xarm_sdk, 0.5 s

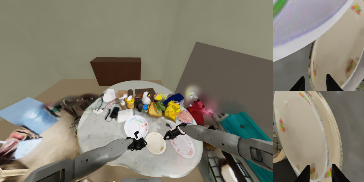R 429 -218 49, -21 74 -64, 17 -62 -77, 25. L 378 -20 55, 18 -65 -74, 19 -71 67, 25. Base. Camera 155 59 880, 77 1 -64, 1 -100 0
right.set_servo_cartesian([429.1, -217.9, 49.3, -129.8, 0.3, 15.5])
right.set_gripper_position(237)
left.set_servo_cartesian([378.3, -19.6, 55.1, 137.6, -0.2, 15.3])
left.set_gripper_position(235)
base.move(0.0, 0.0, 0.0)

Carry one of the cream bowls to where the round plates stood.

right.set_servo_cartesian([426.9, -214.7, 42.3, -130.2, 0.2, 15.5])
right.set_gripper_position(243)
left.set_servo_cartesian([377.6, -24.1, 48.5, 137.8, -0.1, 15.1])
left.set_gripper_position(242)
